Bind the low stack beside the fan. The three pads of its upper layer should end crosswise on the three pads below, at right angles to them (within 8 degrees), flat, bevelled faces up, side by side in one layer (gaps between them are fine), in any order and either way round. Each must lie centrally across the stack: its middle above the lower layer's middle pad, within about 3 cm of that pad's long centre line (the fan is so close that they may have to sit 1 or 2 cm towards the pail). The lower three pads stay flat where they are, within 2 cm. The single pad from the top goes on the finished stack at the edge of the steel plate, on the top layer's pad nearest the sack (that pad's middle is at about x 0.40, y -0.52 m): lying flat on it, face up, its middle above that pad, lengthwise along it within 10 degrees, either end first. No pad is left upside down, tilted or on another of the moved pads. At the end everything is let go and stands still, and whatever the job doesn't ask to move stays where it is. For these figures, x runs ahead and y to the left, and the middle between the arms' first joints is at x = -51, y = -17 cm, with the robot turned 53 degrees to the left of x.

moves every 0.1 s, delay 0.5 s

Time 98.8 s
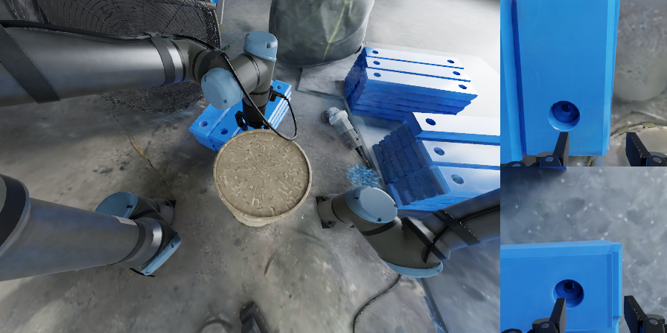C566 R780595343503600500600497495055 L502622338498600497589500455054

R431511595502488500500
R406512609502486501500
R415510598502488500500
R402510593502487500500
R376512600502485500500
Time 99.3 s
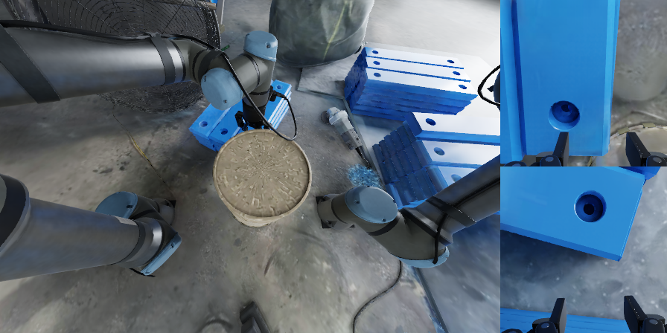C566 R756599392503600503599497514055 L502622338498600497589500455054

R387512588502486501500
R377512578502486501500
R351513577502484502500
R365511567502486501500
R361512552501486501500
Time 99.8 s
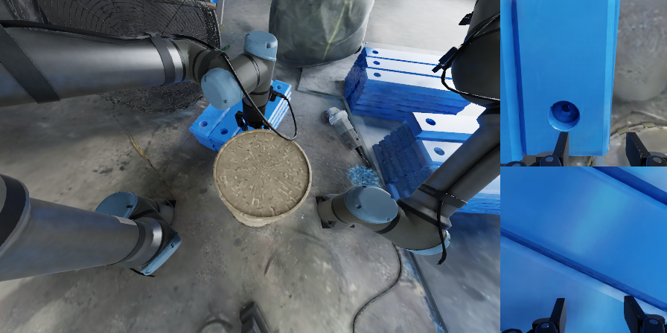C566 R718604434501600506595497532055 L502622338498600497589500455054

R340512544502484502500
R355509538502485502500
R358511522502486502500
R343514511501485502500
R360509508501487501500
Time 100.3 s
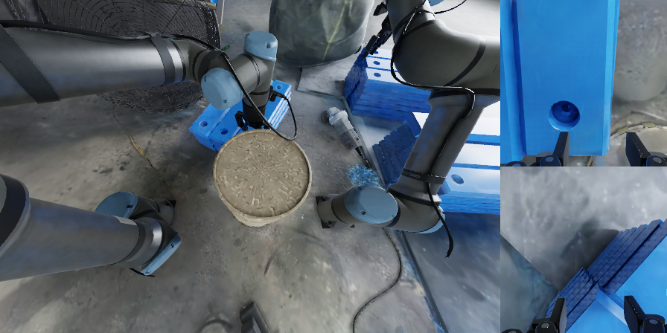C566 R657610469498600508584497554055 L502622338498600497589500455054

R369511496500488502500
R363510485501487502500
R377508486501488502500
R392508478500490501500
R393507473500490501500
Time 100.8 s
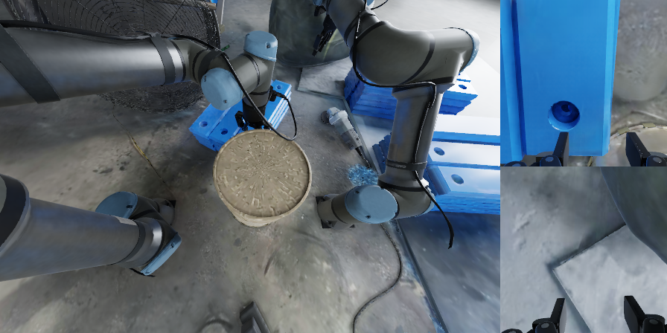C566 R585615481493599510569498572055 L502622338498600497589500455054

R366510460500487502500
R393508463500489502500
R424507469500492502500
R454504480500495501500
R480501491
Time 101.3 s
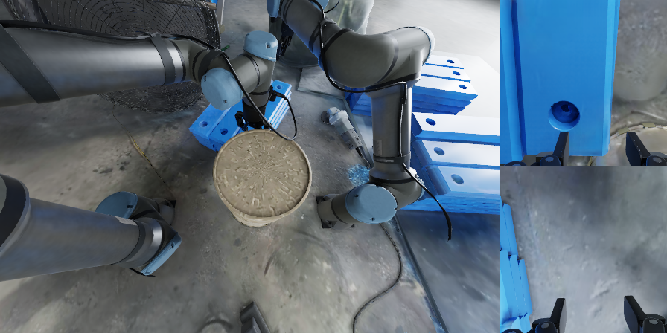C566 R533619475489599508556499583055 L502622338498600497589500455054

R495497498
R500498501
hold
hold
R500504500 L501505501501501499500
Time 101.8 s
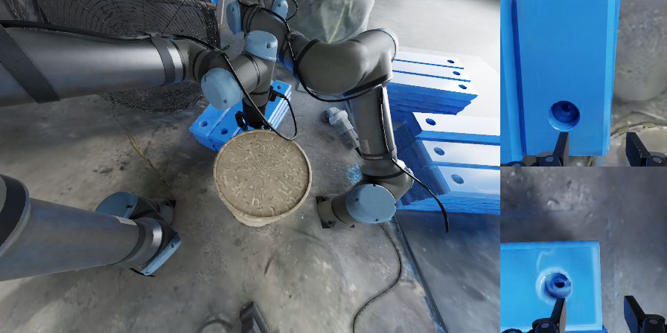C566 R494623461486599506544500590055 L502622338498600497589500455054

R499510499500501500500 L501510502
R499512498 L501512503
R499510498 L501512503501500500500
R499509498 L501512503501501499500
R499508499 L501512502
R498506499 L501509501
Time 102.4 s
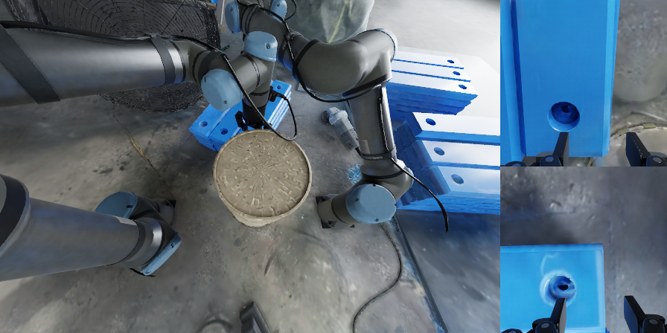C566 R493623460486599506543500590055 L502623338499600498589500455054

R498505500 L500508501
R499506500 L500508500501500500500
R499507500 L500509500
R499508500 L500508500
R499508500 L500507500
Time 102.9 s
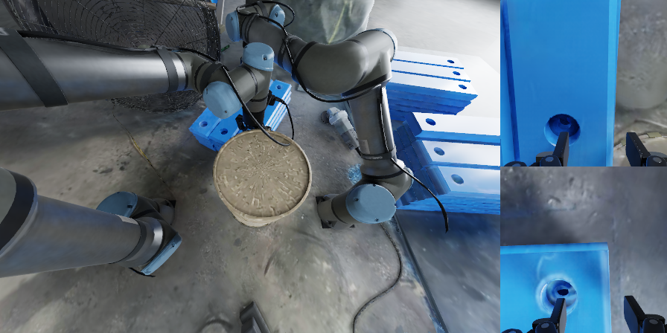C566 R493629460486599506544500590055 L502628339500600499589500454054

R499507500 L500506500
R500507499 L500506500
R499506500 L501506500
R499506500 L500506500
R499503500 L500505500
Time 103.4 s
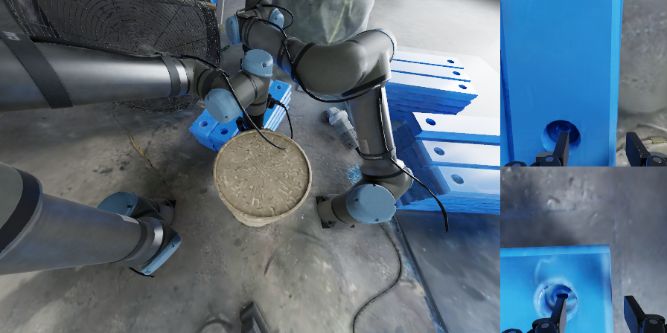C566 R492631460486599507544500590055 L502631340500600500589500454054

R499503500 L500504499
R500504500 L500504500
R499503500 L500504499
R499503500 L500504500
R500504500 L500504500
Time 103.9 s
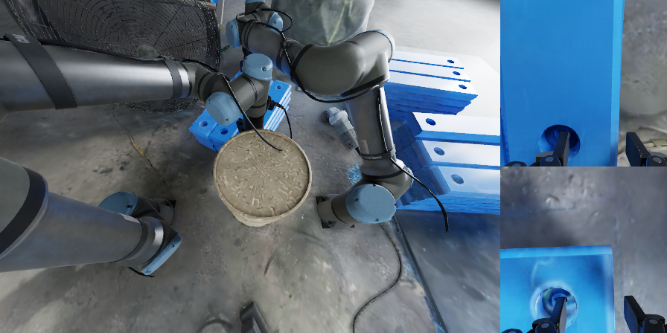C566 R492633460486599506544500590055 L502633340500600500589500454054

R500504500 L501504500
R499504500 L500504499
R500504500 L500504499
R500504500 L500503499
R500502500500501500460 L501502500500500500460
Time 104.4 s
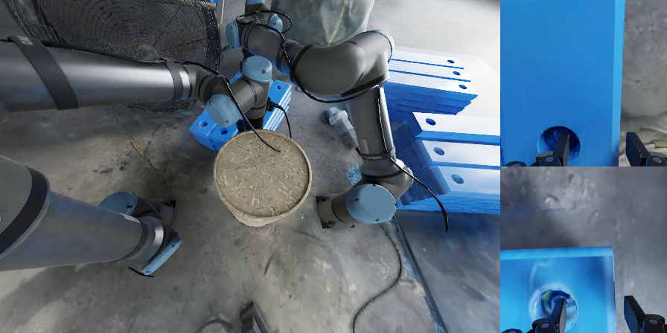C566 R492635460486599507544500590055 L502635340500600500589500454054

R500502500500501500460 L501502500500500500460
R500501500500501500460 L500501500500500500460
R500501499500500500462 L500501500500500500463
R500501500500500500465 L500501500500500500462
R500501500500500500465 L500501500500500500462
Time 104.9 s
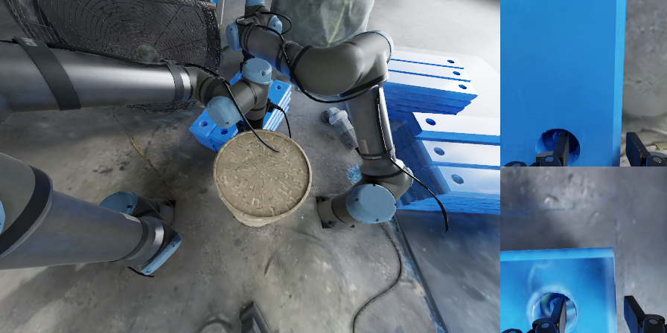C566 R492636460486599507544500590054 L502636340500600500589500454053

R500501500500500500465
hold
hold
hold
hold
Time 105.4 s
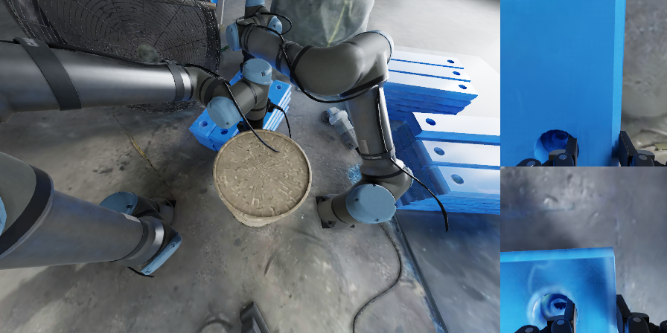C566 R492636460486599507545500589036 L503636340500600500589500454038

R500500500 L500500500
R500499500 L500499500
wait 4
R501499500
R501499501
R502499503
R503499504
R504499507
R504499508
R505499510
R505499510
R507499511 L501500500
R507498512
R508498514 L501499500
R508498515
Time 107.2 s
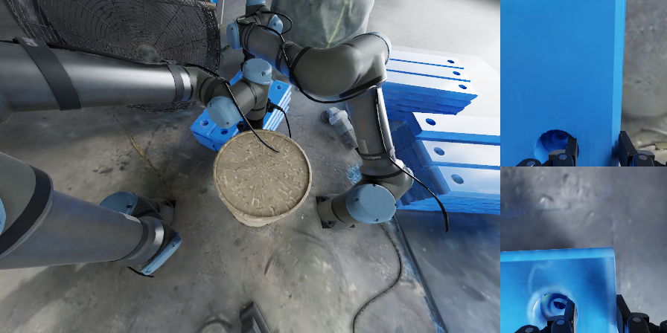C566 R493636462486599506545501589036 L502636340500600500589500454038

R508499515 L501500500
R509499515
R507499511 L501500499
R507499511
R506499511
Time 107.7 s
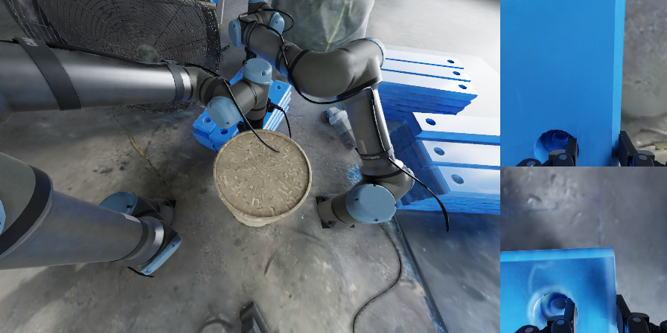C566 R495635467486599506545501589036 L503636340500600500589500454038

R507498513
R506498511
R505499509
R505499508
R505499505 L499500499
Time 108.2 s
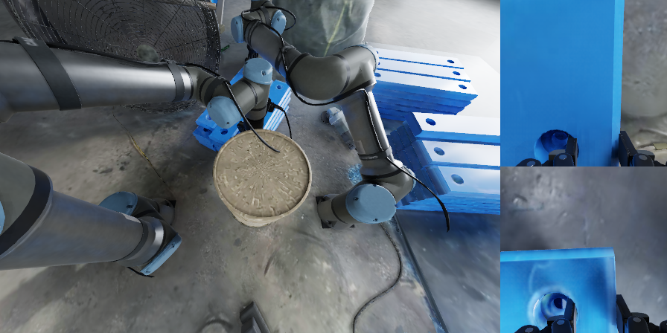C566 R498635472486599506545501589036 L503635339500600500589500454038

R505499503500502500490 L498500499
R505500501 L497500499
R506498501501503500490 L496500499
R507498500 L495500500500501500490
R508498500501503500490 L495500500500502500490
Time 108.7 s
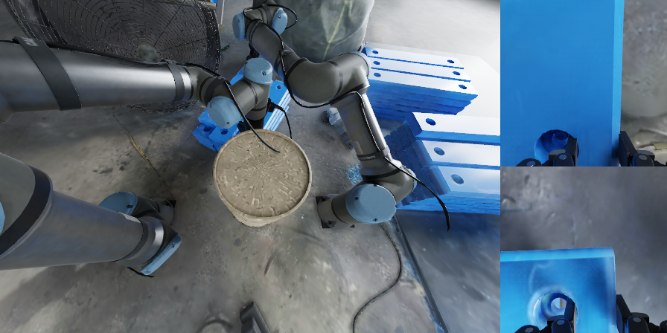C566 R500635476486599506545501589036 L503635339500600500589500454038

R508498500 L495500500
R508498501500503500490 L495500499500502500490
R509498500 L494501500
R509497500500503500490 L494501500500502501490
R509498500 L494500500500502501490
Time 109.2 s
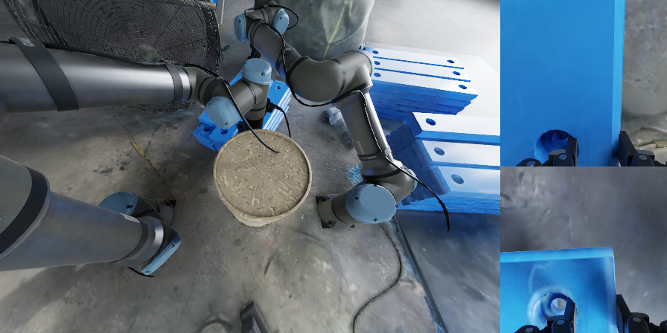C566 R502635475486599507547500588036 L502635339500600500588500453038

R509498500501503500490 L494499500
R508498500 L494499500500502500490
R509498500500503500490 L494500500
R509498500 L493500501500502500490
R509498499500503500490 L494500501
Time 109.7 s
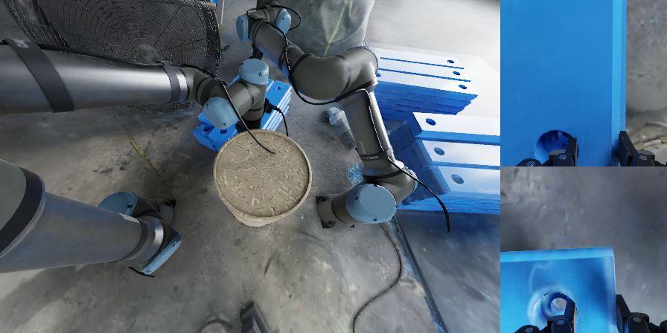C566 R505635475486599507550501587036 L500636339500600500586500450038

R509498499501503500490 L494500501500502500490
R508498499501503500490 L494500501500502500490
R508498500500503500490 L494500501
R508498500 L494500500500502500490
R509498499500503500490 L494500500
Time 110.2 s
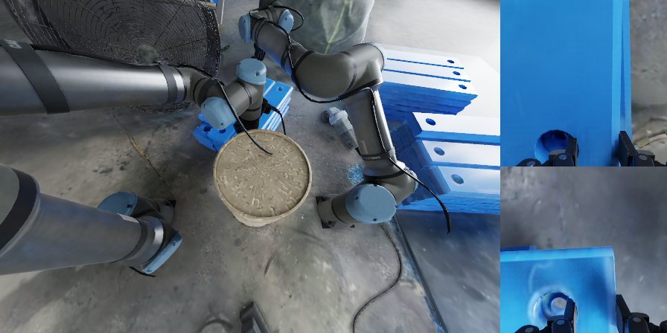C566 R507635474487599507552501585036 L498635339500600500585500447038

R510498499 L494500500500502500490
R510498499500503500490 L494500500501502500490
R510498499500503500490 L493500501501503500490
R512498498500504500490 L492500501501503500490
R513498498501505500490 L491500501500503500490
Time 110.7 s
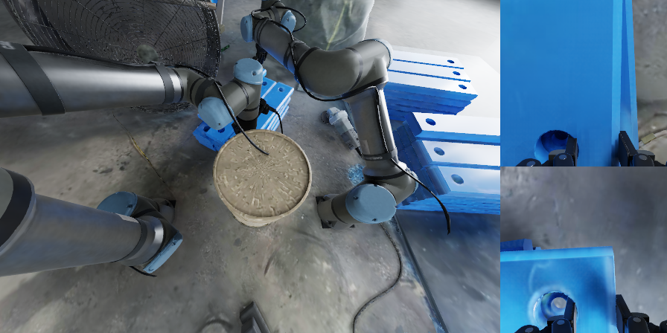C566 R510635474487599508555501583036 L496635338500600499583500444038

R515498497501505500490 L490500500500504500490
R516498497501506500490 L489500501500505500490
R518498495500506500490 L488500501500505500490
R517498495500506500490 L487500501500505500490
R518498494500506500490 L487500501500505500490
